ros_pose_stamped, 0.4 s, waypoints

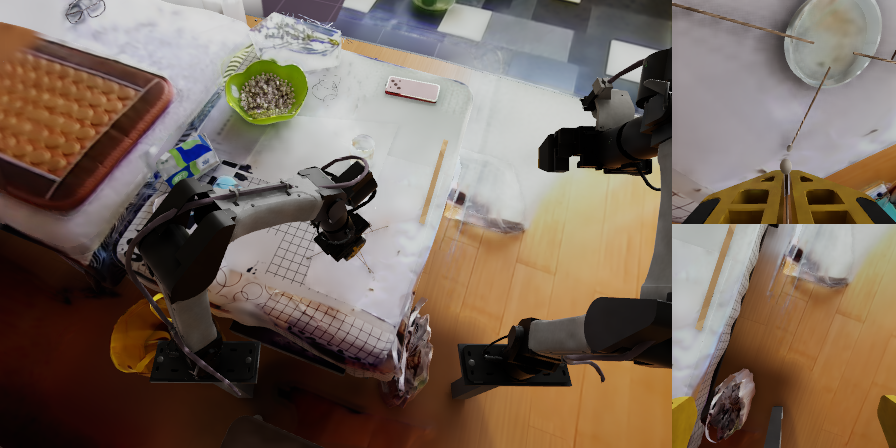R 274 -358 322, 46 1 -89, -1 -100 -1, 93. L 224 15 73, 0 -29 -96, 65 -73 22, 1. Camera -159 45 849, 50 1 -87, 1 -100 0
right_pose: {position: {x: 0.2743, y: -0.3580, z: 0.3216}, orientation: {x: -0.971, y: 0.007, z: -0.237, w: 0.006}}
right_gripper: {position: 0.0927}
left_pose: {position: {x: 0.2237, y: 0.0149, z: 0.0730}, orientation: {x: 0.928, y: 0.344, z: -0.052, w: 0.135}}
left_gripper: {position: 0.0012}

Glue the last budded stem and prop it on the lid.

right_pose: {position: {x: 0.2743, y: -0.3580, z: 0.3216}, orientation: {x: -0.971, y: 0.007, z: -0.238, w: 0.005}}
right_gripper: {position: 0.0936}
left_pose: {position: {x: 0.3559, y: -0.0157, z: 0.1423}, orientation: {x: 0.932, y: 0.256, z: 0.199, w: 0.166}}
left_gripper: {position: 0.0000}
